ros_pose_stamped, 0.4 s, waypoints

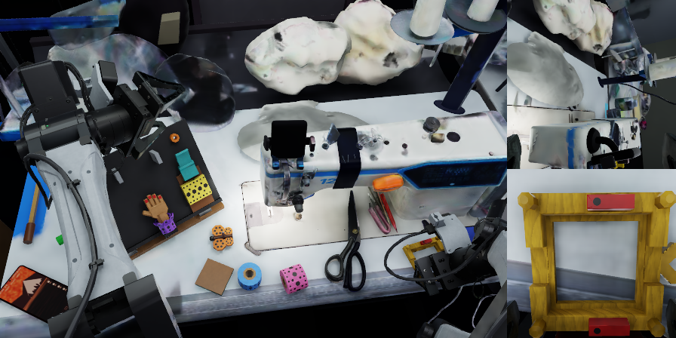R 171 -305 22, 26 5 -96, 17 -98 0, 97. L 392 190 328, 61 -69 -38, 0 -48 88, 90. Camera -95 109 820, 58 -7 -81, -13 -99 0
right_pose: {position: {x: 0.1708, y: -0.3050, z: 0.0219}, orientation: {x: -0.987, y: -0.086, z: -0.132, w: 0.014}}
right_gripper: {position: 0.0974}
left_pose: {position: {x: 0.3920, y: 0.1903, z: 0.3277}, orientation: {x: 0.814, y: 0.164, z: 0.279, w: 0.481}}
left_gripper: {position: 0.0896}

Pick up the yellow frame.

right_pose: {position: {x: 0.1711, y: -0.3077, z: 0.0184}, orientation: {x: -0.988, y: -0.084, z: -0.129, w: 0.010}}
right_gripper: {position: 0.0982}
left_pose: {position: {x: 0.3920, y: 0.1904, z: 0.3278}, orientation: {x: 0.815, y: 0.164, z: 0.280, w: 0.481}}
